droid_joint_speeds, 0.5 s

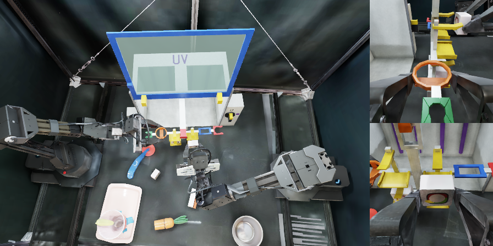R joints 19 23 9 108 -89 -56, 61 -27 186, 94 19 -29, 19 -98 -1, 36. L joints 28 -9 65 28 -43 -14, 113 102 158, 13 -96 -27, -99 -12 -3, 45. Camera -192 -4 1000, 39 2 -92, 6 -100 1

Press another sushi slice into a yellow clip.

[0.00, 0.00, 0.00, 0.02, 0.00, -0.01, 1.00, 0.00, 0.00, 0.00, 0.00, 0.00, 0.00, 1.00]
